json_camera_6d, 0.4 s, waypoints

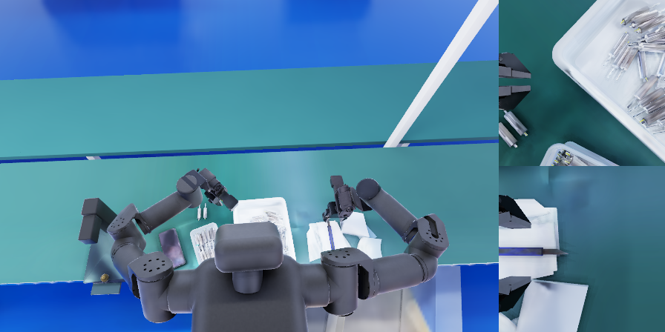R 363 228 1256, 1 52 85, 100 -4 1, 58. L -127 158 1294, 12 48 87, -68 68 -28, 9. Camera 1290, -2 -52 -85
{"right": {"position": [0.363, 0.228, 1.256], "rotation": [-0.039, -0.852, 0.522, 0.999, -0.040, 0.009], "gripper": 0.058}, "left": {"position": [-0.127, 0.158, 1.294], "rotation": [0.725, 0.553, -0.410, -0.678, 0.679, -0.281], "gripper": 0.009}}

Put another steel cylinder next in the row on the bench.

{"right": {"position": [0.363, 0.228, 1.256], "rotation": [-0.038, -0.852, 0.522, 0.999, -0.040, 0.009], "gripper": 0.058}, "left": {"position": [-0.032, 0.197, 1.274], "rotation": [0.985, 0.081, -0.150, -0.130, 0.929, -0.346], "gripper": 0.009}}
